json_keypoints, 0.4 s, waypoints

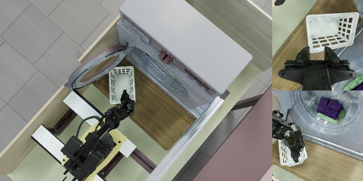R 177 45 122, 28 17 -94, 67 67 32, 31. Camera 113 -65 1412, 9 8 -99, 69 -72 0
{"arm": {"points": [143.2, 23.7, 235.4, 160.3, 27.5, 114.0, 194.1, 61.7, 130.4]}}

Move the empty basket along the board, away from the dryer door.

{"arm": {"points": [140.1, 26.3, 203.4, 147.2, 30.6, 81.0, 180.5, 66.8, 94.9]}}
